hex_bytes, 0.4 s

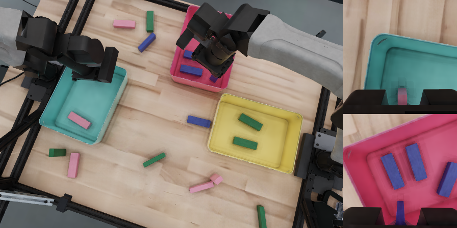R 142 636 233, -12 99 10, 58 -1 81, 12. L -250 683 239, 29 95 -5, -19 0 -98, 12. Camera 710, 0 99 17, 100 0 0

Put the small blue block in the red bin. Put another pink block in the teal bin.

7FF806800800800800FFF800800800800800800FFF
